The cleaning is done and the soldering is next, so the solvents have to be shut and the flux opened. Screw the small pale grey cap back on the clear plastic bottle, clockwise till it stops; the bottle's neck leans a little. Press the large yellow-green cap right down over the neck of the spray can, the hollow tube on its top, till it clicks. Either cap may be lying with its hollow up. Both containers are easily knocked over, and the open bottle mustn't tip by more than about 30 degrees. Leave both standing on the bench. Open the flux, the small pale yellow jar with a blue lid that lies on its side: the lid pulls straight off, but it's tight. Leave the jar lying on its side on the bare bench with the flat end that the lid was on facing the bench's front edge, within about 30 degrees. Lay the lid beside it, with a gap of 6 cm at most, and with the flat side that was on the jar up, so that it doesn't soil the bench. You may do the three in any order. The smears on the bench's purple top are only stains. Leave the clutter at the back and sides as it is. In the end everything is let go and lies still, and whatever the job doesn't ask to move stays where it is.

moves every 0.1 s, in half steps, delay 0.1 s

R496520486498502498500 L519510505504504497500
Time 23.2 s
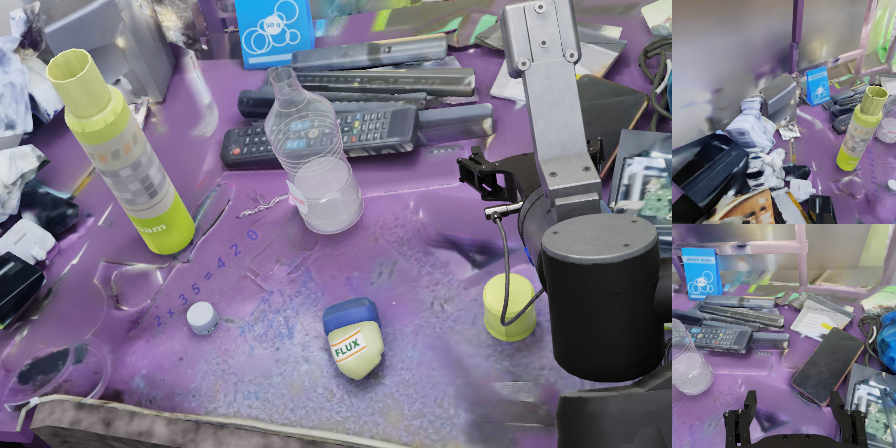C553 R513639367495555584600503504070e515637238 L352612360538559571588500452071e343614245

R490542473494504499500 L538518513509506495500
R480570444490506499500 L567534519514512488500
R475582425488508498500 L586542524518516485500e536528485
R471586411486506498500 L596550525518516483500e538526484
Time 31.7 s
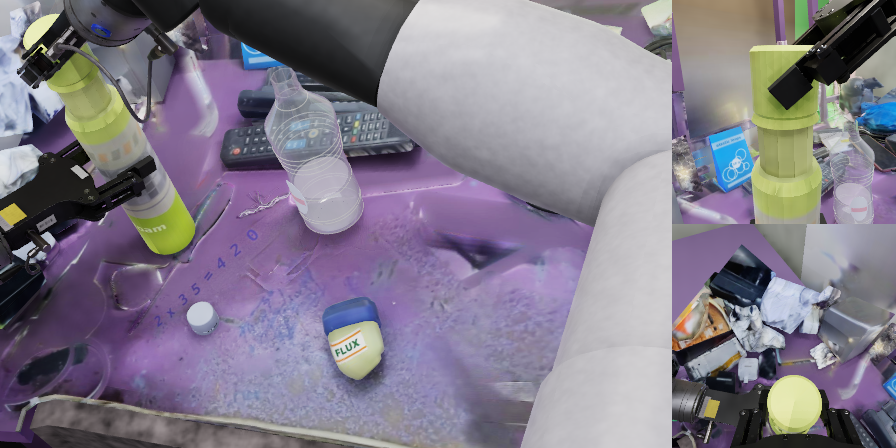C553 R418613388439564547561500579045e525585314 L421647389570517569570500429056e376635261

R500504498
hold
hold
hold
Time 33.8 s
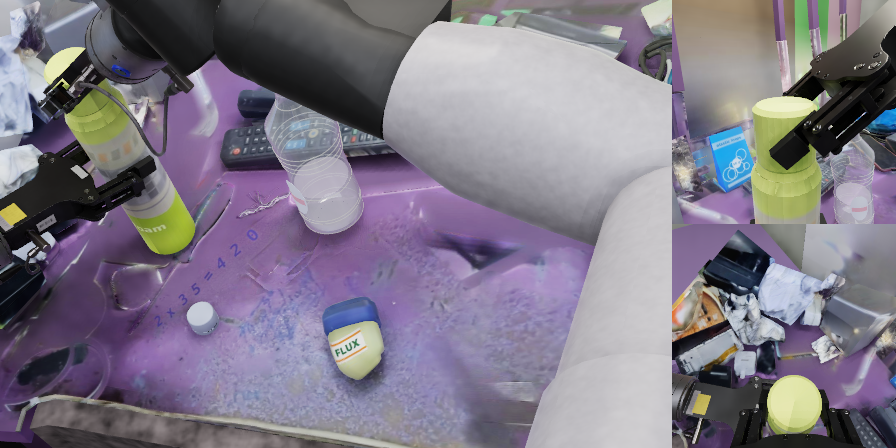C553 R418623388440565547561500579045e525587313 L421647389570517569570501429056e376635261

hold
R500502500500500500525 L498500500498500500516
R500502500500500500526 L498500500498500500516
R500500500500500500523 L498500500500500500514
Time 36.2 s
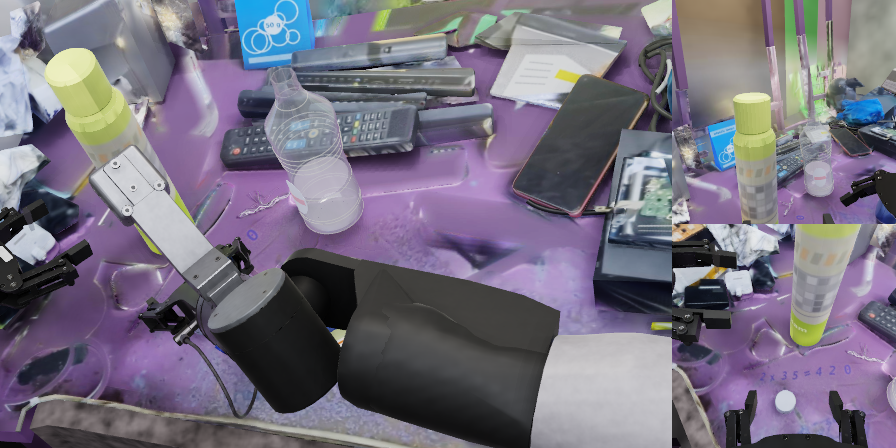C553 R436661356452564560578500563069e542613286 L410643365570518569570500429070e371630237

R507528477
R502514488
hold
hold
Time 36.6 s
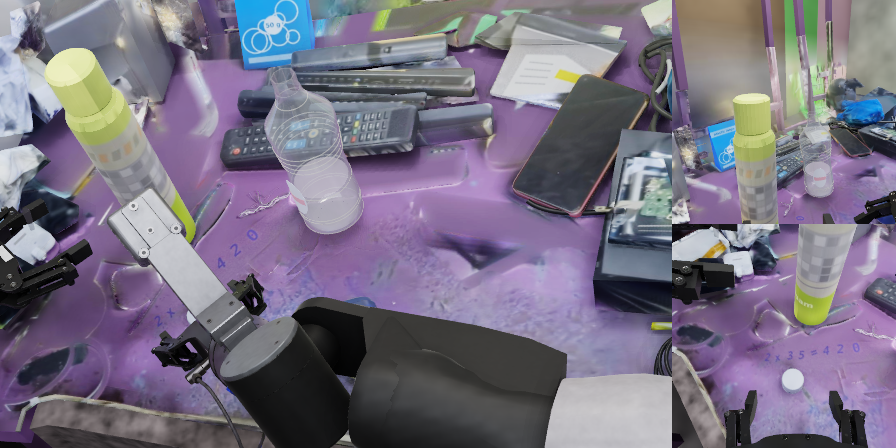C553 R437666352453564560579501561069e542615283 L410642364570518569570500429070e371630237

hold
R493520511500500500480
R485538522500500500480
R478554529500500498486
R476558532
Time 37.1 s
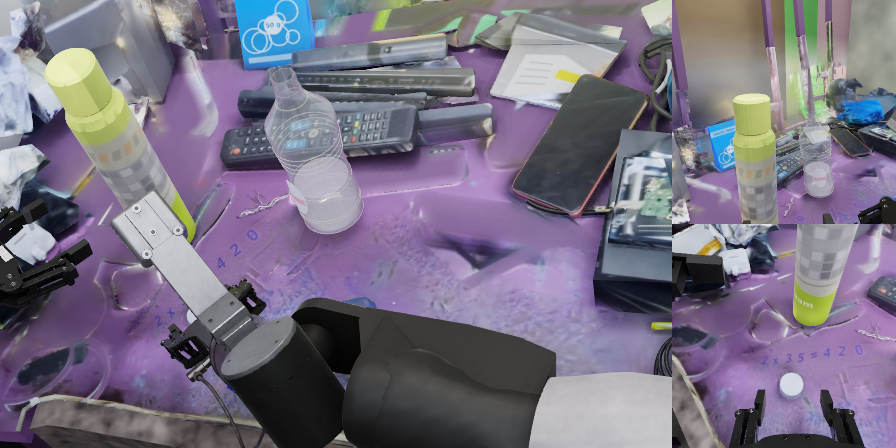C553 R435671355453564561579500561052e540616284 L410642364570517569570500429070e371630237

R478548527
R483538523
R490520514
R497508505
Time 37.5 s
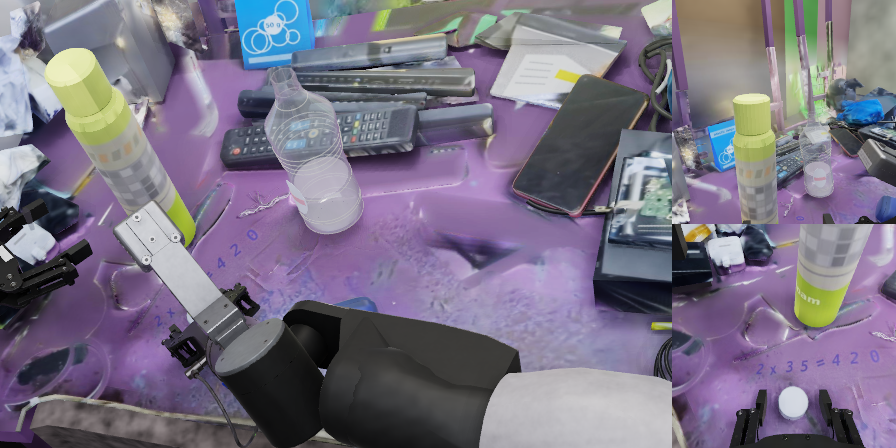C553 R432679360453565561579500561050e534618287 L410642364570517569570500429070e371630237

hold
hold
hold
R498498500500500500460
R498498502500500500460
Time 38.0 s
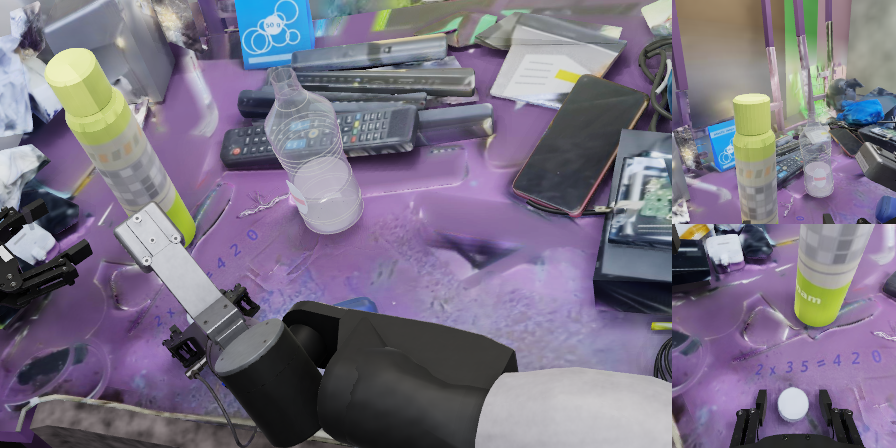C553 R431680360453565560579500561045e534618287 L410642364570517569570500429070e371630237

R500500502500500500461
R500500500500500500472
R500500500500500500472
R500500500500500500472
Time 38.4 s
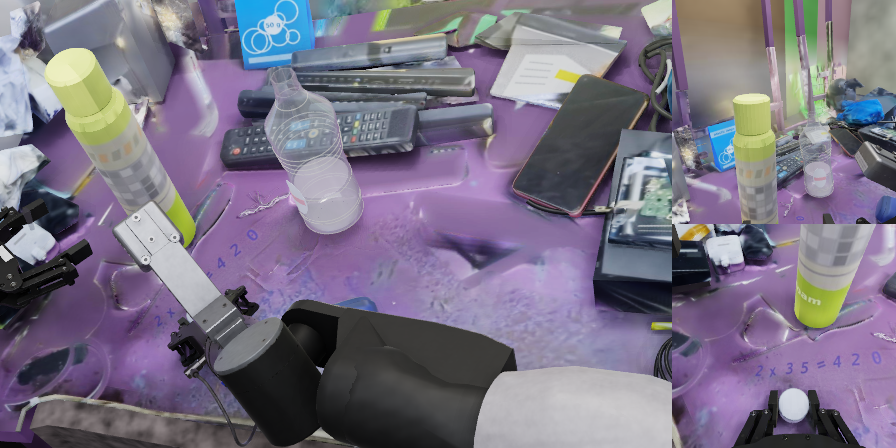C553 R431680360453565561579500561028e534618287 L410642364570517569570500429070e371630237

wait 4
R500478502
R502456502
R510426517500490500490
R520410525498482500490
R537398549500474500490 L524510499
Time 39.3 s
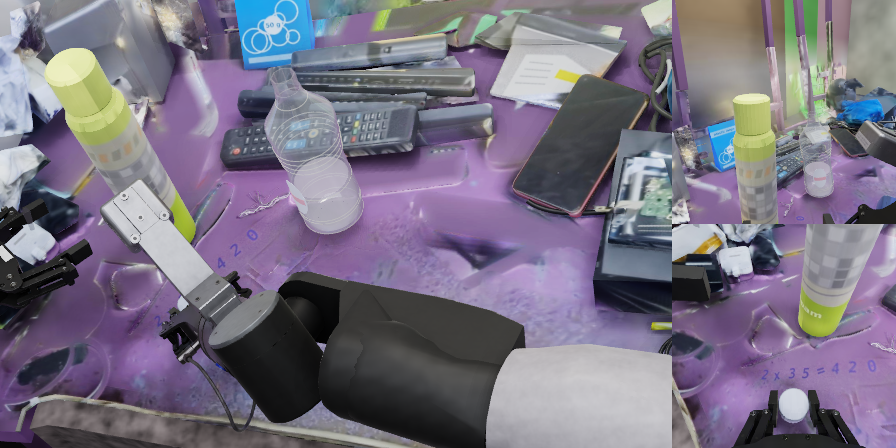C553 R432671360450566556576501565028e537614289 L410642364570517569570500429070e372630237

R542396557500466500490 L546518497499500496500
R552394565500464498490e539416535 L585532498497502492500
R552394567499462496490e525416537 L604544503497504492500
R546392564499462496490 L617546516497506490500
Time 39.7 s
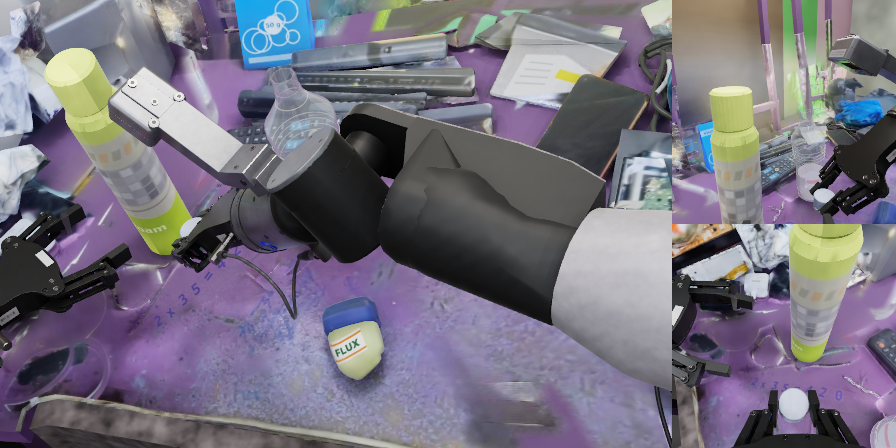C553 R438652368437567538555505583028e545599296 L421647365570516569570498429070e377631238

R541390563497460496490 L615548530494504489500
R536388557497458496490 L607546543497504490500
R530386556500458498490 L598544551497504490500e520518570
R544406566500468498490 L571532544497502492500e503512564
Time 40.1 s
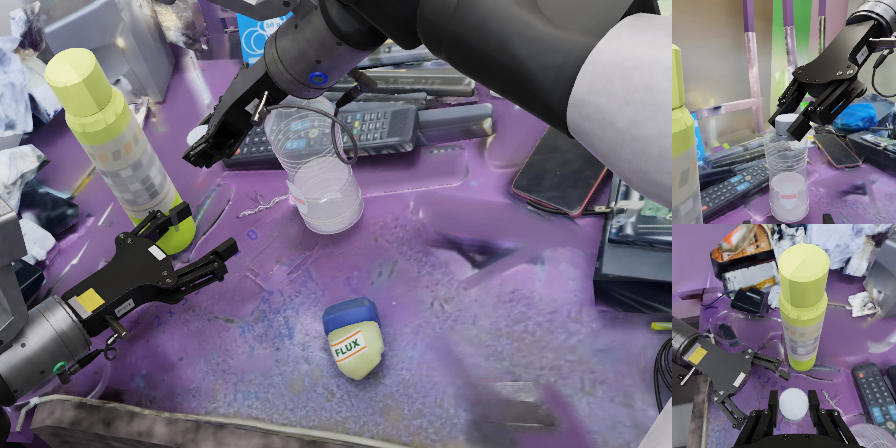C553 R446629377428569511522508597028e542580306 L444657373573513568569491428070e385636247

R561428576500478498490 L551524531
R571478571502492498490 L525512517
R568514563 L511504507
R545540534 Le477498509
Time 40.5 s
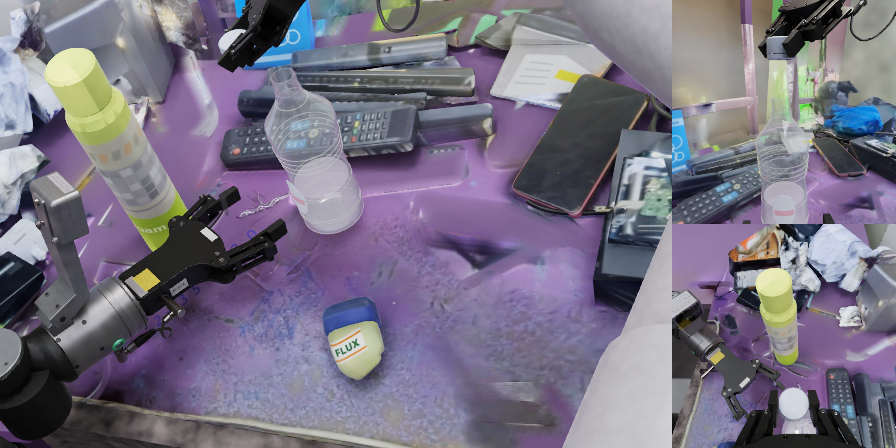C553 R456621389428569504512507599028e535572312 L450660377573512567568490427070e386637254

R522544515 Le471498510
R506530501 L504504497
R502514500 L504504497
hold
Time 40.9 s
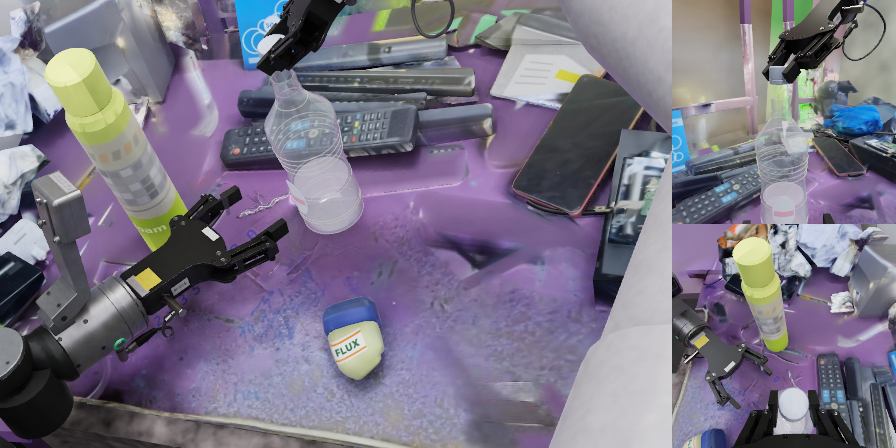C553 R461627392428570504514508599028e533574313 L451660377574512567568490427070e383637255

hold
hold
hold
hold
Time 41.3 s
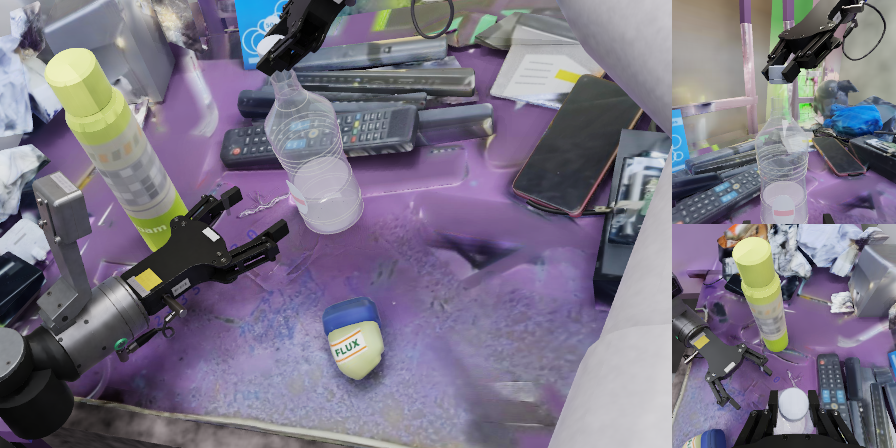C553 R461627392428570504513508599028e532574313 L450661377574512567568490427070e383637255

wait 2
L514502514
L528502528
L546502542
L555504549
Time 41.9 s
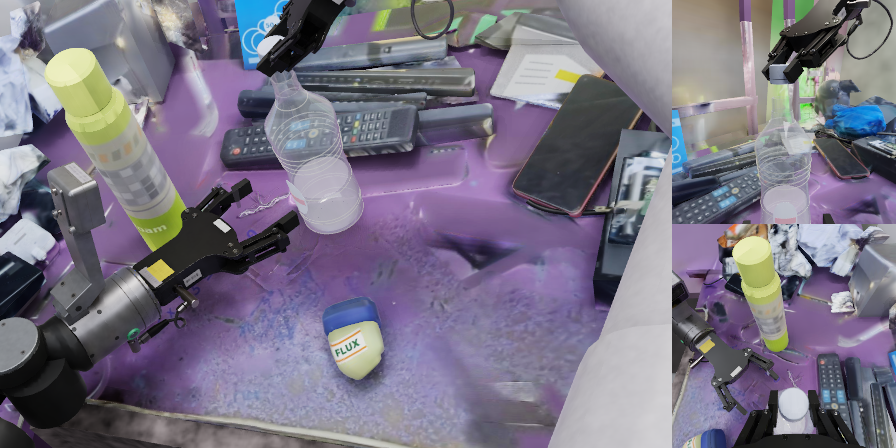C553 R461627392428570504513508599028e532574313 L454661381573513567568490427070e385637259

L553504543e513500561
L544502536e504496554
L534506527
L530504526
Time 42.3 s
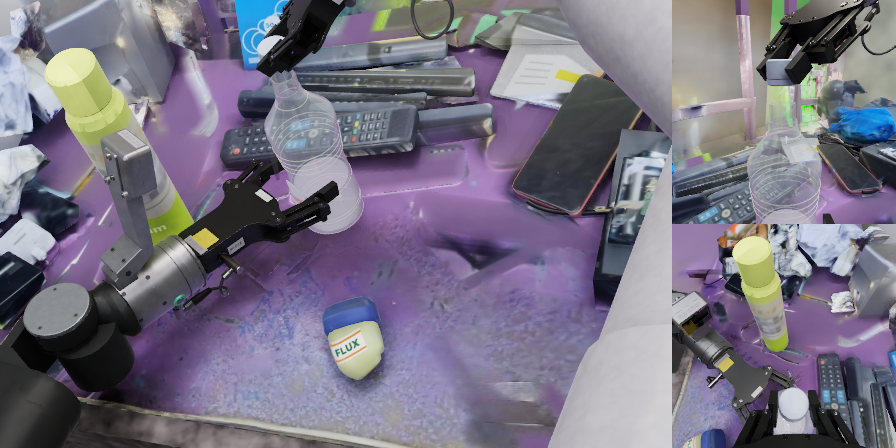C553 R461627392428570504513508599028e532574313 L463662389573513567568490427070e388637269

L518500516
L509498505
hold
Le493498505
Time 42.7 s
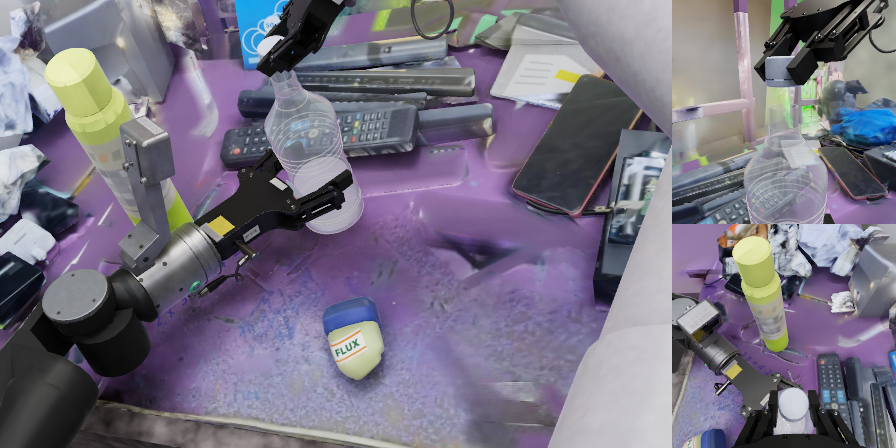C553 R461627392428570504513508599028e532574313 L466663391574512567568490427070e390637272

Le493498505
hold
hold
hold
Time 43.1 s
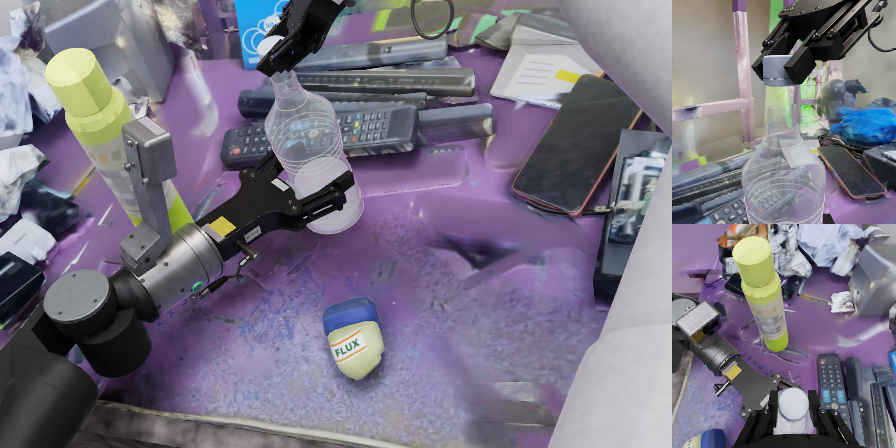C553 R461627392428570504513508599028e532574313 L466663391574513566568490427070e389637273

L500500500500502498460
L500500500500502498460
L498502500500500500460
L498502500500500500460
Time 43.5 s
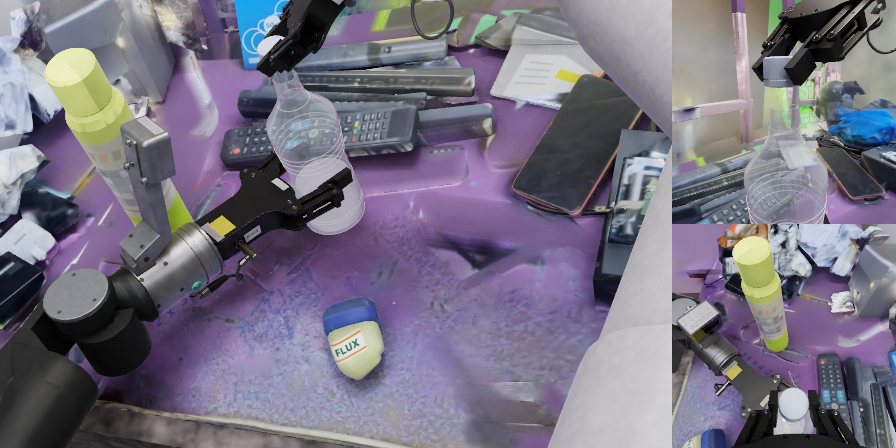C553 R461627392428570504513508599028e532574313 L466662391574512566567489427061e389637273

L500502500500500500460
L500502500
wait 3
R502508498
R502518498
R504522497
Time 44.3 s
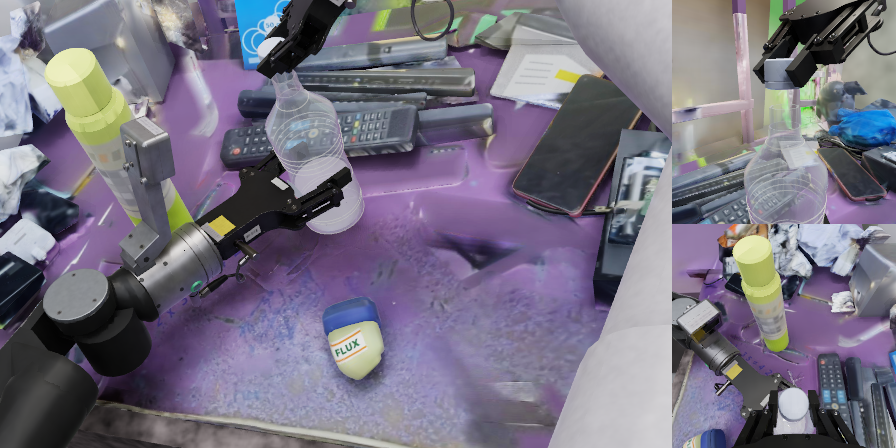C553 R461628392428570504513508599028e532574313 L466662391574512566567489427061e389637273

R504520497
R504518499
R502518500
R502512498e496496503
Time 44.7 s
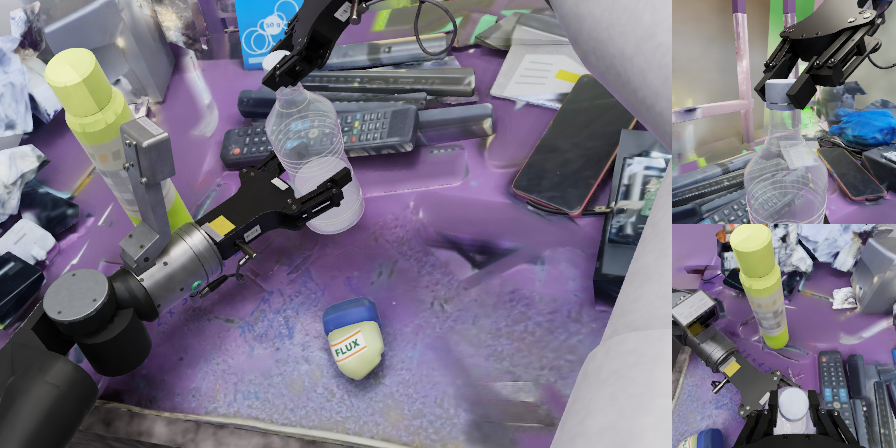C553 R461632392428570504513507599028e532576313 L466662391574512566567489427061e389637273

R502506498e496492503
hold
hold
hold
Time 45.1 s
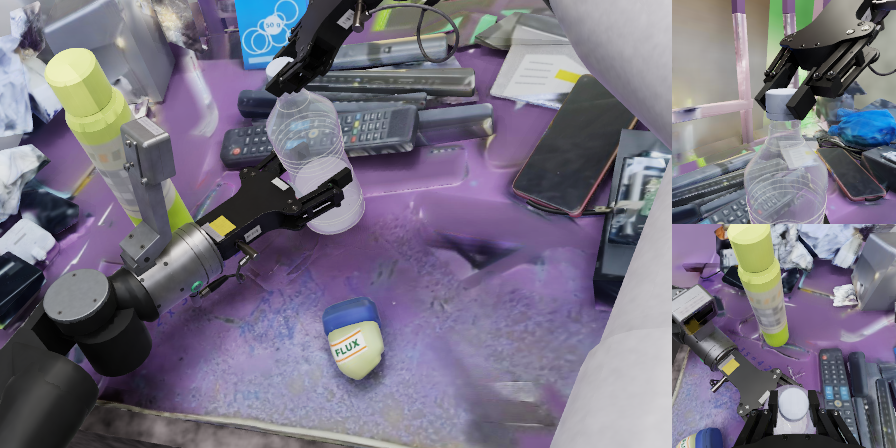C553 R461633392428570504513508599028e532575313 L466662391574512566567489427061e389637273

hold
R500504498
R500508498
R500514498498500498490
R500516498
R500512498500512498490
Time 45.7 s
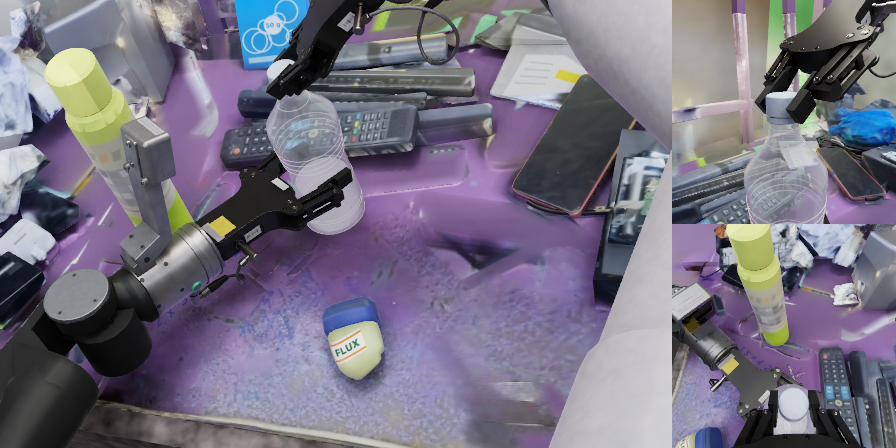C553 R461634392429570504513508599028e533575312 L466662391574512566567489427061e389637273

R500510498501526496490
R503510495501540496490
R503510495503550495490
R505510495503554493490
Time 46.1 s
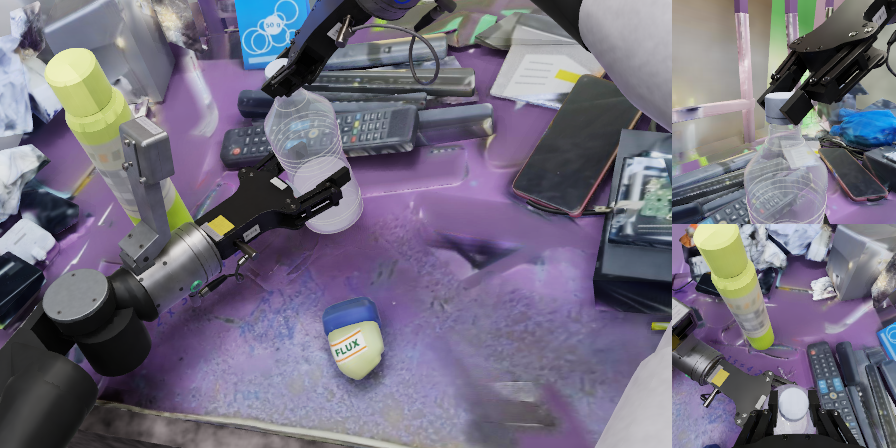C553 R461634393433571521536506593028e541577308 L466663392574512567568489427061e389637273

R505510493501554494490
R503508493501554494490
R503508493503554495490
R503508493503554495490
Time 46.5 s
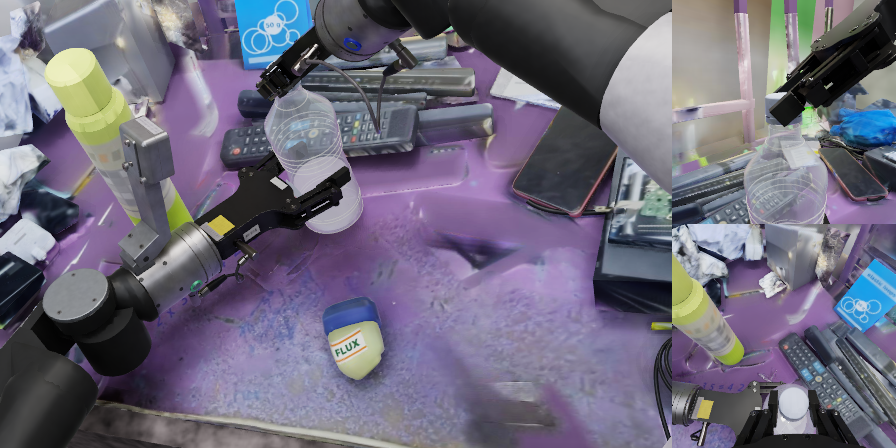C553 R462634393450573547570502572028e547585301 L466663391574512566567489427061e389637273

R501510494501556496490
R499508496501556496490
R499508496501556496490
R499508496501556496490
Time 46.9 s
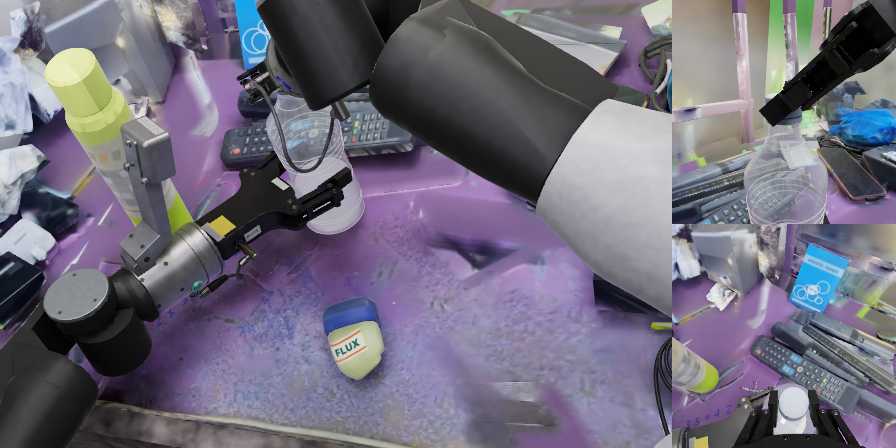C553 R463634393475572564592498538028e540598300 L466663391574512566567489427061e389637273

R497508496501554496490
R497508496502540498490
R495506497500528498490
R495506497498514500490
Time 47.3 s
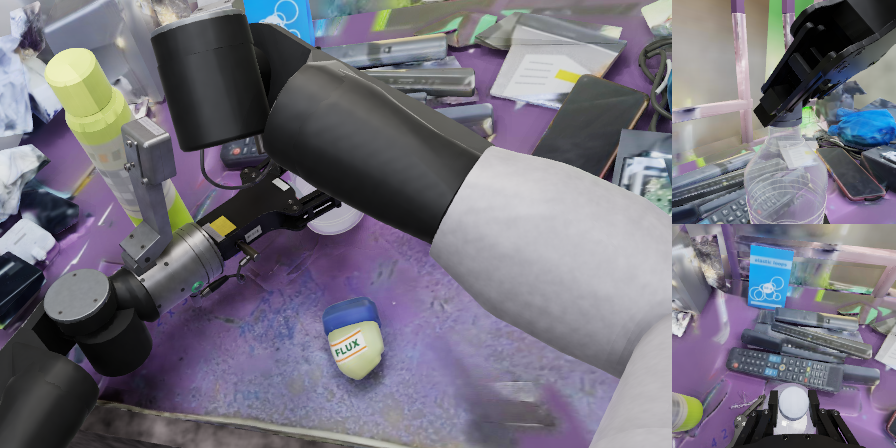C553 R464635393502571570600494503028e528605303 L466662391574512566567489426061e389637273

R496504499
R498504498
R498504498
R498504498
R498504498
R498504498
R498504498
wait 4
R500502498500500500515
R500502498500500500515
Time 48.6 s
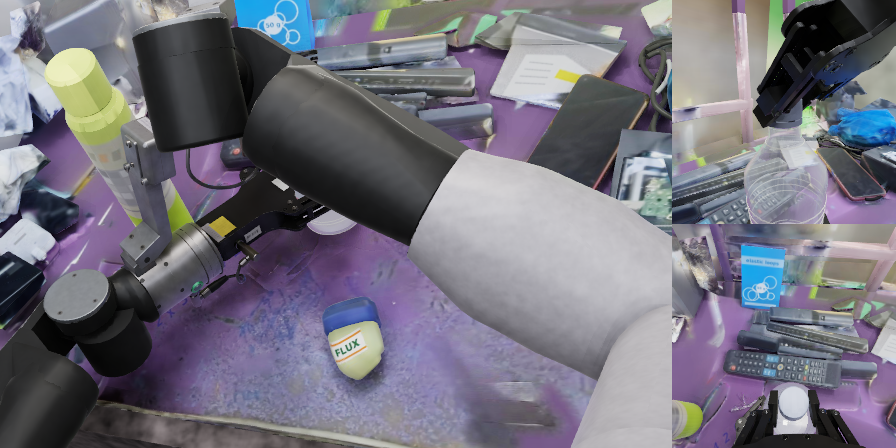C553 R463635393503572570600494501028e526606303 L466663391574512566567489427061e389637273

R500502498500500498514
R503494504
R503492504
R505494503
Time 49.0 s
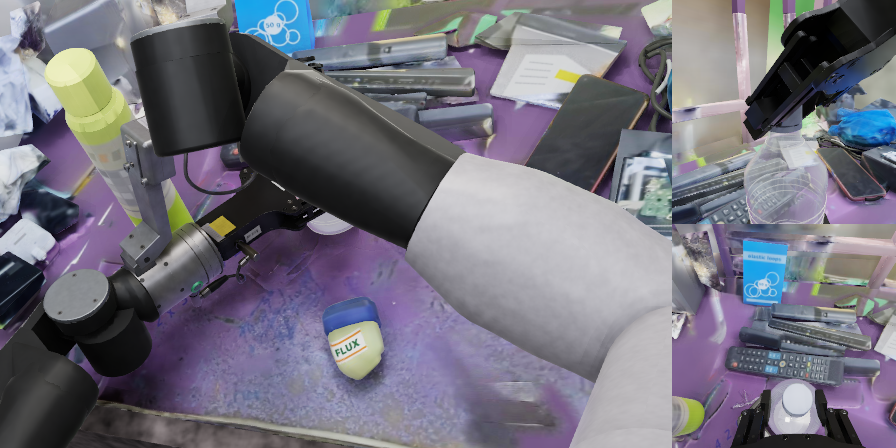C553 R463636392503572569600494502042e525606303 L466662391574512566567489427061e389637273

R502496502
R502498502
R502500502498500500500
R502502500496486503500
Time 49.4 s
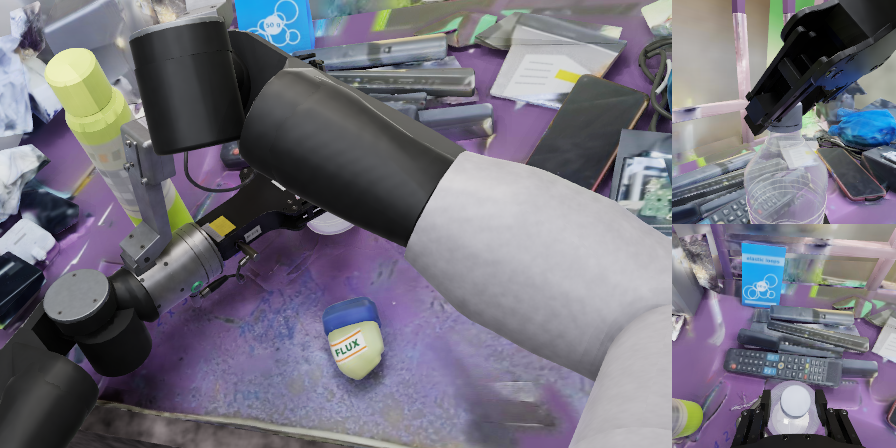C553 R463636393503572569600494502042e526606303 L466662391574512566567489427061e389637273

R502502500496472503500
R508500501497456505500e573464486
R506498501497442505500e581450484
R512498500496438503500
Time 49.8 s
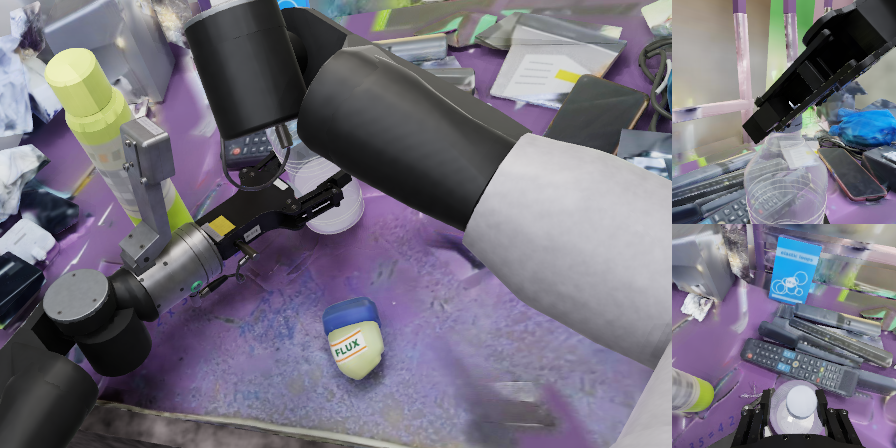C553 R461636392478574564594498534043e536600301 L466662391574512566567489427061e389637273

R512500500496440503500
R512500502495438505500
R512500500495434505500e534414511
R512500500495428505500e513418520
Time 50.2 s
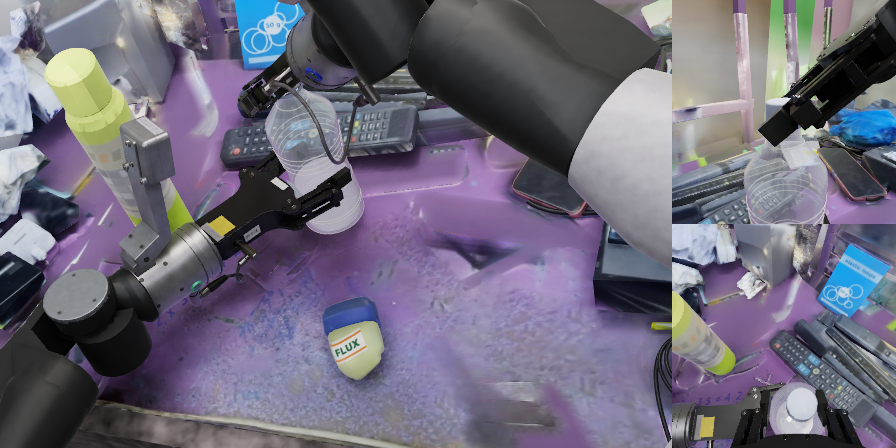C553 R460636392455573551576502565043e545590301 L466662391574512566567489427061e389637273

R514500500494424503500e489426534
R516500500494422503500e462440544
R516500500496424503500e435456554
R517500504498442500500e430472550
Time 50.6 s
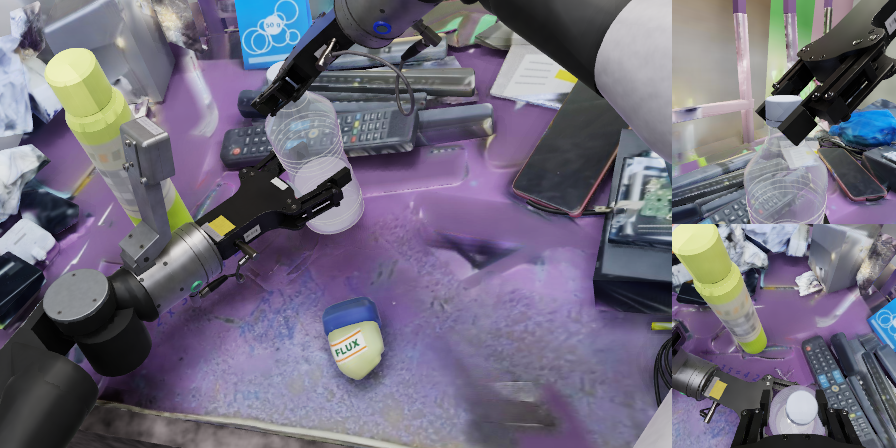C553 R460636391434572522539507592043e543580306 L466662391574512566567489427061e389637273

R511502507498462500500
R501500506498484500500
R499502506
hold
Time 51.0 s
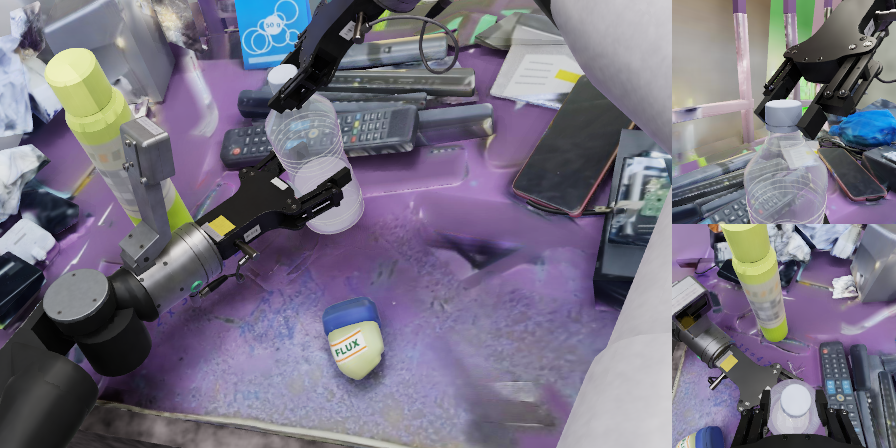C553 R462636391430571505516508598043e533577312 L466662391574512566567489427061e389637273

hold
hold
hold
R500500500500500500460
R500500500500500500460
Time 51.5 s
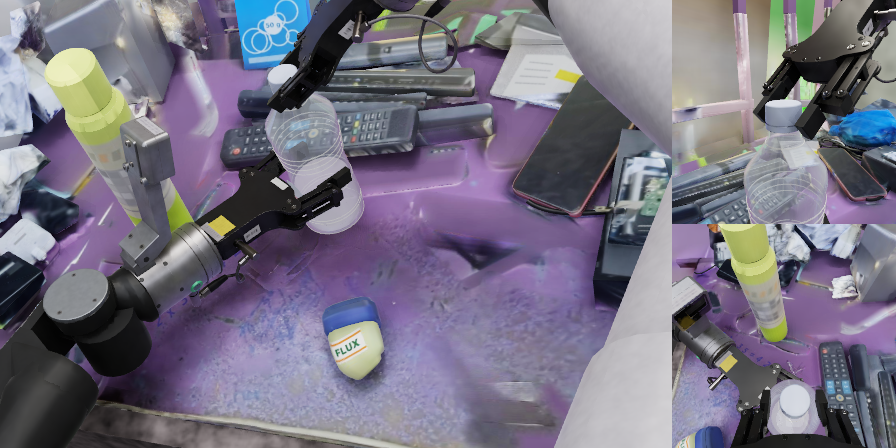C553 R462636392430571505516509598037e533577312 L466662391574512566567489427061e389637273

R500500500500500500469
R500500498500500500472
R500500498500500500472
R500500500500500500472
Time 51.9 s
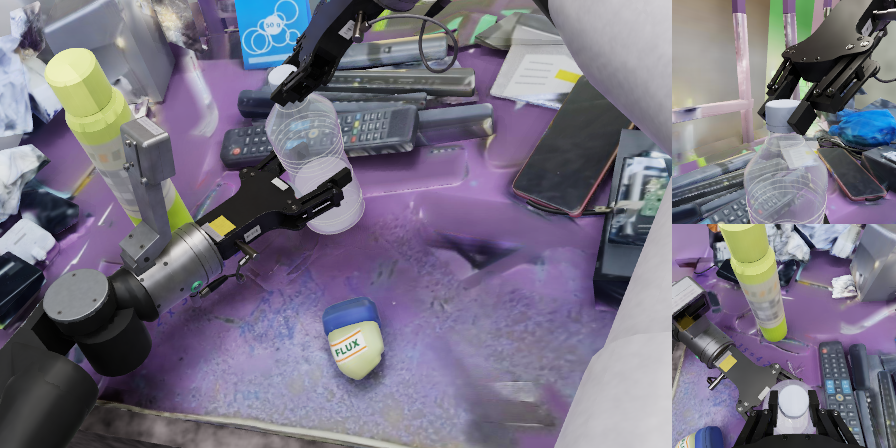C553 R462636392430572506517508598028e534577312 L466662391574512566567489427061e389637273

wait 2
R500502498
R500504498
R500504498500512498490
R500504500502524498490
R502502498504538497490
R501504496503550495490
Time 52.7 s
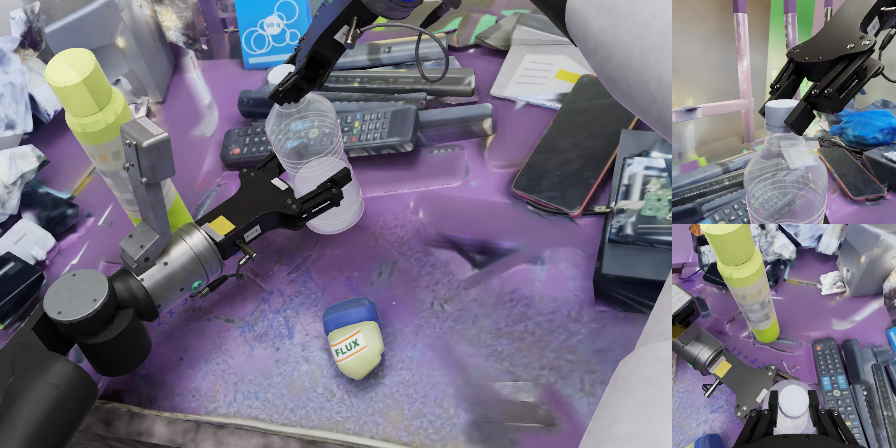C553 R462636392433572515529508595028e538577309 L466663391574512566567489427061e389637273

R503502495503552495490
R501502494503552495490
R501504496503554495490
R501504496503554495490
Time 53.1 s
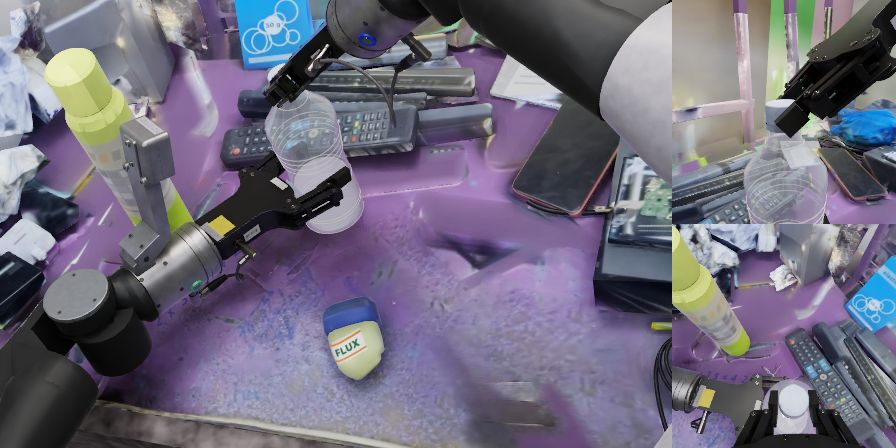C553 R462636392449574544567503574028e546586302 L466662391574512566567489427061e389637273

R499504494503554495490
R497502496503554495490
R497502496504554497490
R495502497504556497490
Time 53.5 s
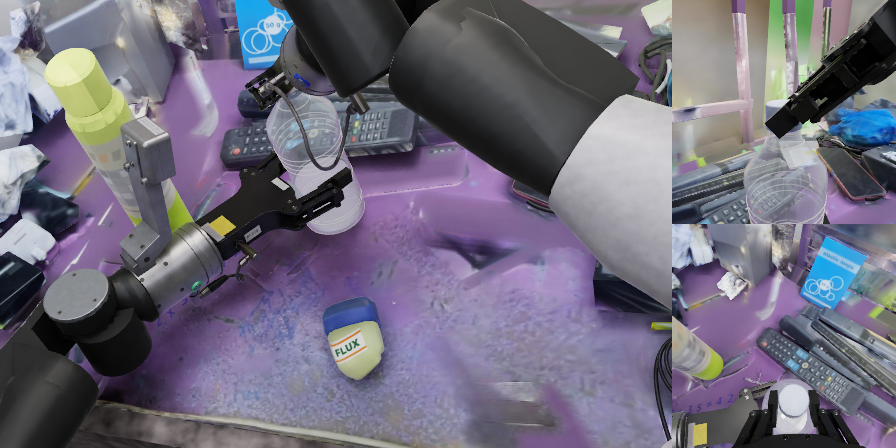C553 R463636392470575559588498547028e541598300 L466662391574512566567489427061e389637273

R496502499504554497490
R496502499504552497490e431532514
R496502499502540498490e446516516
R496502499500528498490
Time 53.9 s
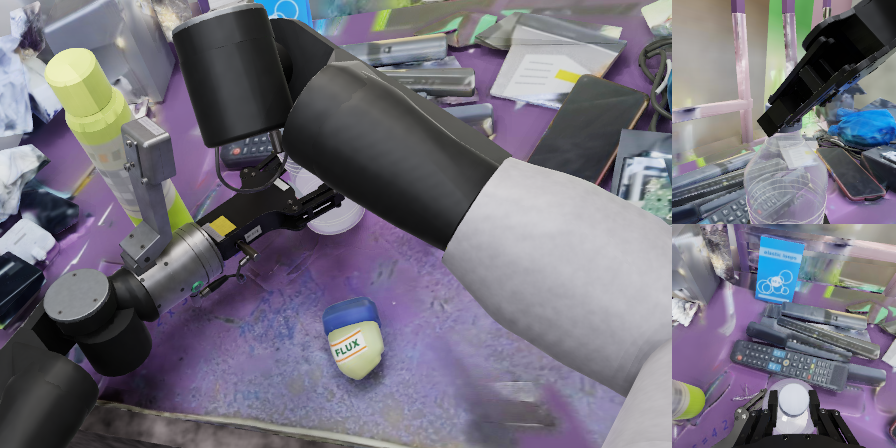C553 R463636392496573568599495511029e529608301 L466662391574512566567489426061e389637273

R496502501500514500490
R496502501
R496496501
R496492501
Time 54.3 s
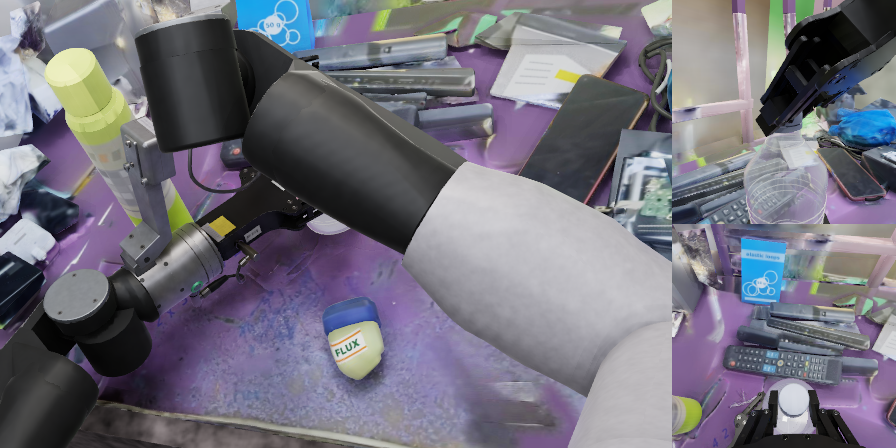C553 R463636392503573568600494502028e524608302 L466662391574512566567489427061e389637273

R498492500
R498492500e509484509
R498494500
R498494500
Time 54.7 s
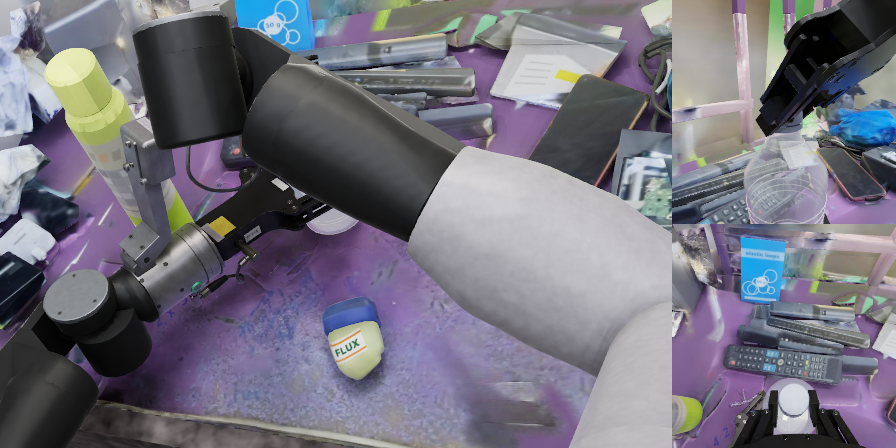C553 R463636392503573568600494502028e526606304 L466662391574512566567489427061e389637273

R498494500
R498494500
R498494500
R498494500
R498494500
R498496502
R498496502
R498496502
hold
R498498502500500500540 L500502500500500500514
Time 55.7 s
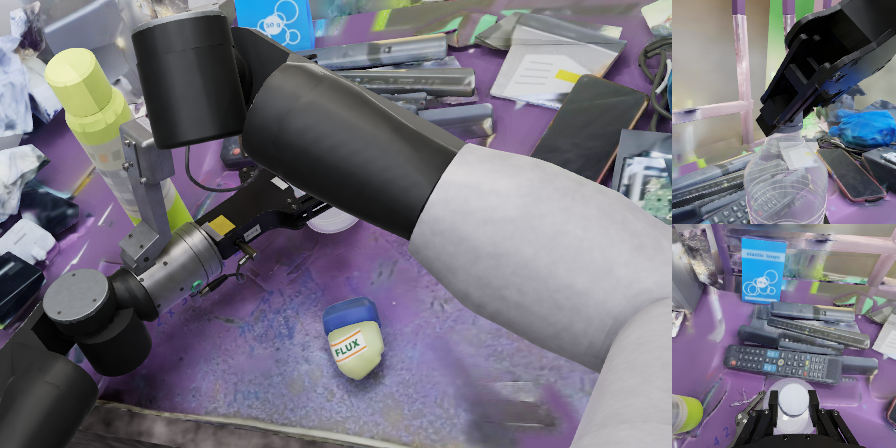C553 R463636392503573568600494502028e526605304 L466662391574511566567489427061e389637273

R498498502500500500540 L500502500500500500510
R500502500500500500537 L500500500500500500509
R506512497498502498518 L502492502
R506512497498502498505 L502492502
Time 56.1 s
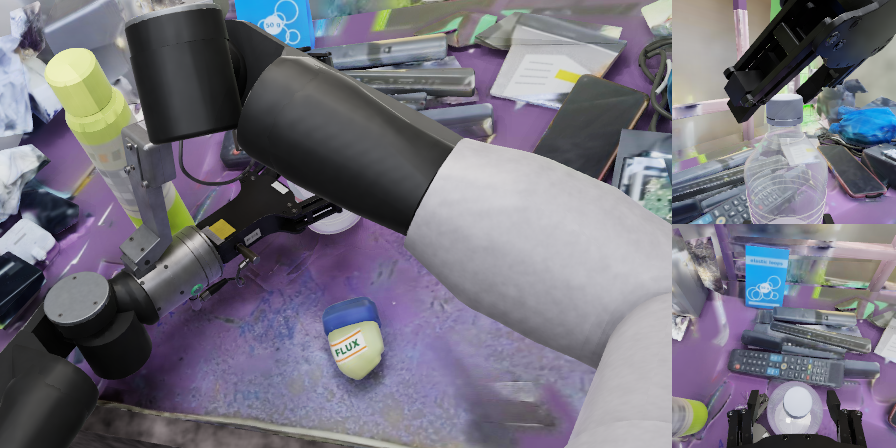C553 R462634393502573569600495502067e526605304 L466664391574512566567489427069e389637273

R506506499 L500492502
R506504499 L500494502
R504504499 L500496500
hold
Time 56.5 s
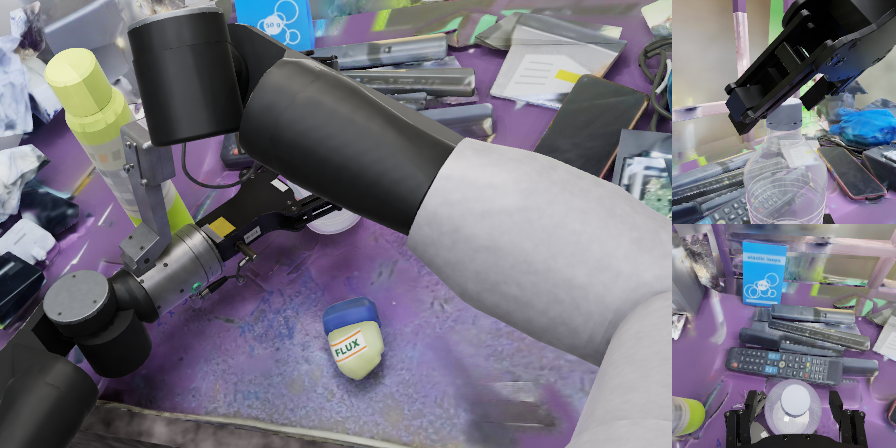C553 R463635392503573568600494502069e526604305 L466663391574512566567489427070e389637273

hold
R500484484 L484498484
R497468468 L465496469
R513460452501496496500 L443490452505500503500
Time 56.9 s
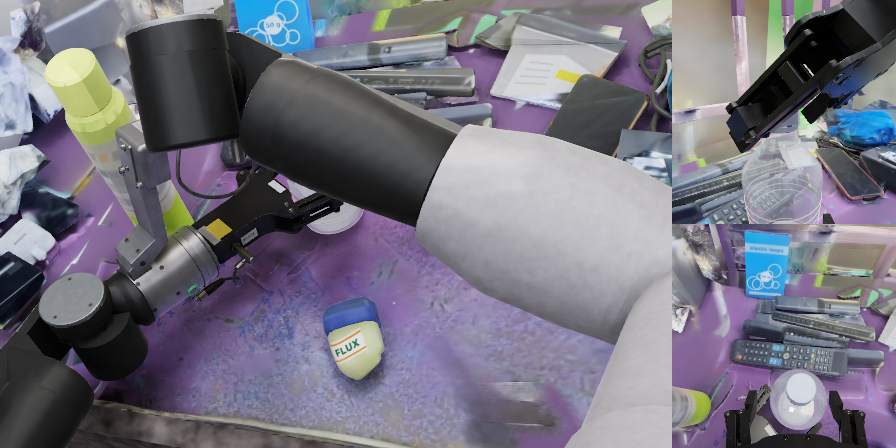C553 R462635389502575566600497501069e530598306 L464662389574511566567490426070e387637271

R516474429495492497500 L431482441511500507500
R522516414488490498500e553432490 L440466448535502515500
R524546414484490498500e548464479 L456456458554502525500
R526570411480490499500 L466454460559502528500
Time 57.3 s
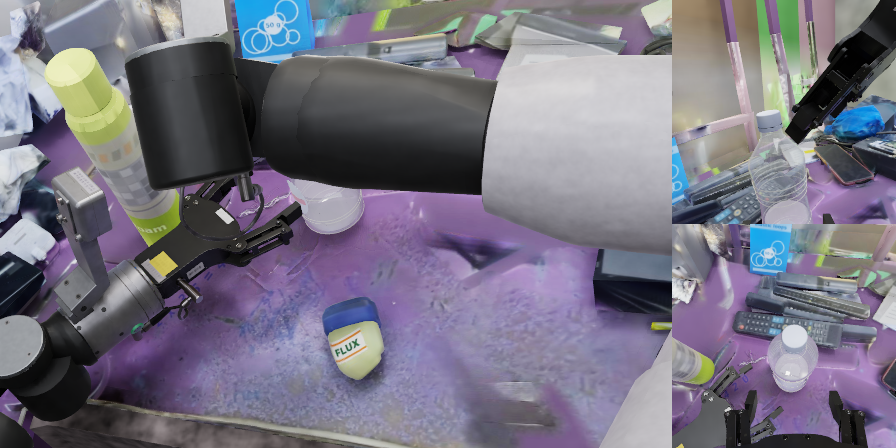C553 R464635374499579561600496506069e540581307 L453656380574505567567509426070e378636260

R521574410478490499500 L471458456558502526500
R521582410478490501500 L471460450558504526500
R520584412480490501500e533504473 L468464444558504526500
R521582418480492501500e525500478 L465466438560502526500
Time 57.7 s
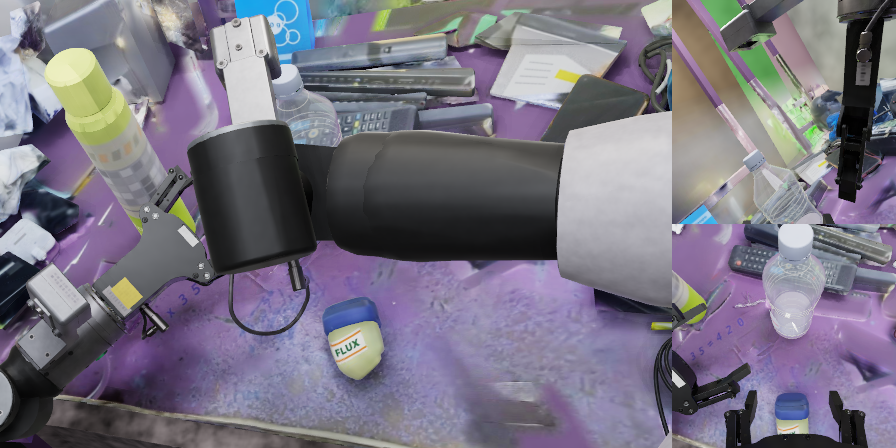C553 R469650357495587549599498513069e548583302 L448646370576490564559552438070e371634255

R518574427482492499500 L464472432558502526500
R512556446488494500500 L464476432554502525500
R508544456490494501500 L464478434552500523500
R505522477494496501500 L473484449536500515500
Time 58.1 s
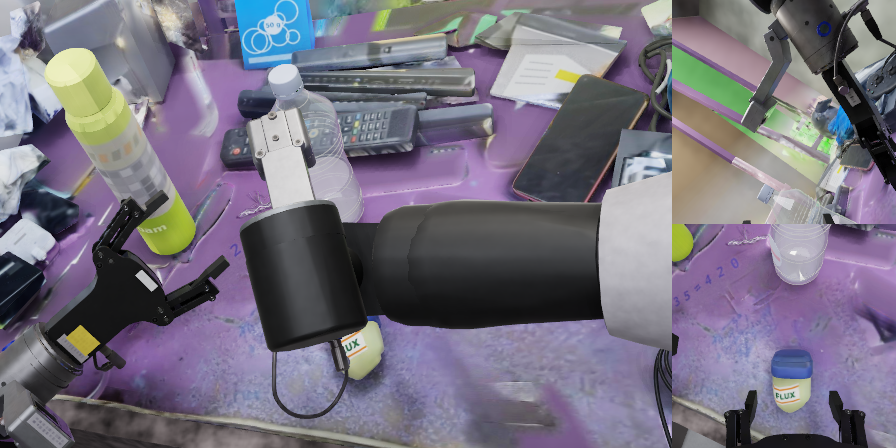C553 R472663345493592540598500518069e551583298 L442640356580479556545583467070e367631248

R503508490e499484506 L479488465525500508500
Re495482511 L490492483513500504500e477490495
R496496501 L493498497e478490501
R496498501
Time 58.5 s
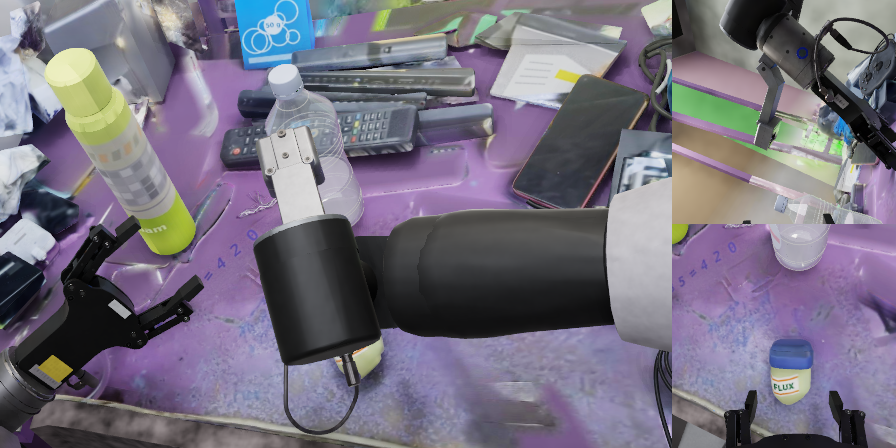C553 R473665343493592538598500519069e552582298 L438638350582475552539590480070e366630245

R496500499
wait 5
R501518504494502499500
R501538510487502496500
R504554514483504494500
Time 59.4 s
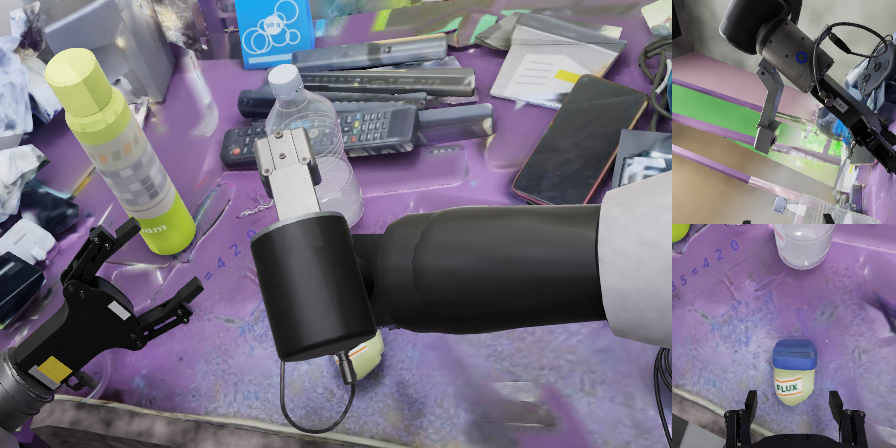C553 R472667343493593535598500519069e551583299 L438638350582475552539590480070e364629245

R502560512481504495500
R501552510483502496500
R501542508488500498500
R503524504494500499500
